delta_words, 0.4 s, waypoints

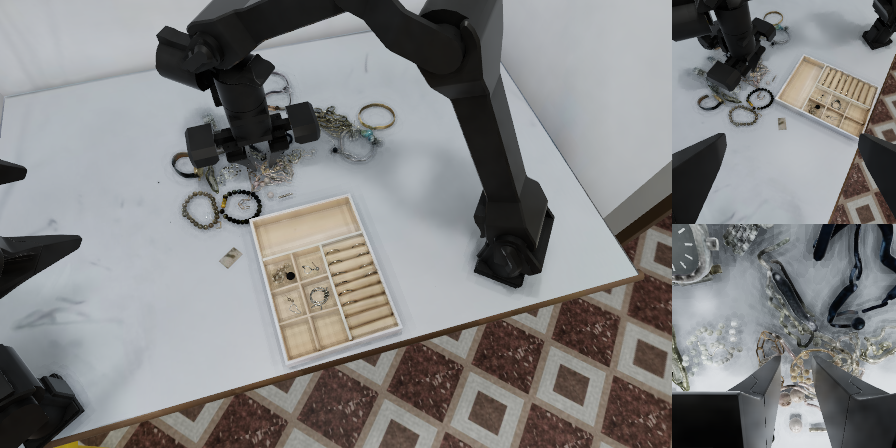R -119 537 397, 1 100 0, 96 -1 28, 20. L -231 272 160, 49 73 48, 71 -1 -70, 86. Camera 555, 0 88 47, 100 0 0

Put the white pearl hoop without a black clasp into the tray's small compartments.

R down 1 near 1 ccw 1 close 12 L right 0 tipaway 0
